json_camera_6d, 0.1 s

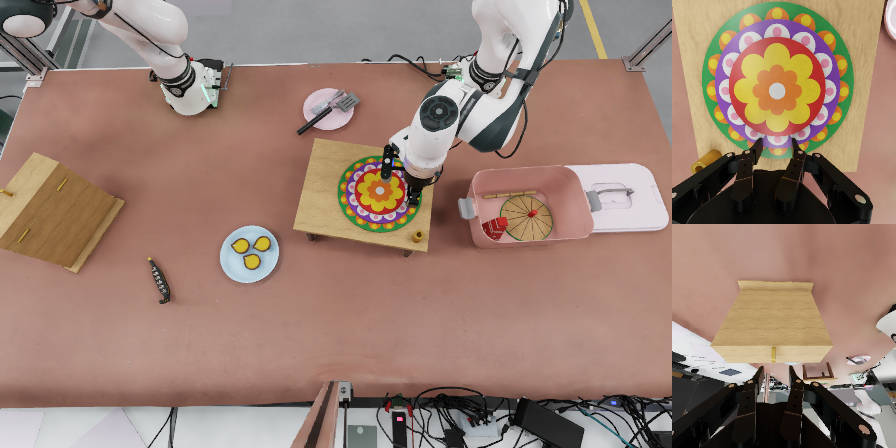R -893 -120 835, 66 47 58, 36 -88 30, 43. L 208 -81 939, 6 34 94, 18 -93 33, 50. Camera 1046, -2 -34 -94
{"right": {"position": [-0.893, -0.120, 0.835], "rotation": [-0.658, -0.012, 0.753, 0.364, -0.880, 0.304], "gripper": 0.043}, "left": {"position": [0.208, -0.081, 0.939], "rotation": [-0.982, -0.148, 0.115, 0.178, -0.927, 0.329], "gripper": 0.050}}

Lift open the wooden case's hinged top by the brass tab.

{"right": {"position": [-0.898, -0.116, 0.823], "rotation": [-0.636, -0.006, 0.771, 0.380, -0.873, 0.306], "gripper": 0.042}, "left": {"position": [0.208, -0.081, 0.939], "rotation": [-0.982, -0.151, 0.114, 0.180, -0.927, 0.329], "gripper": 0.050}}
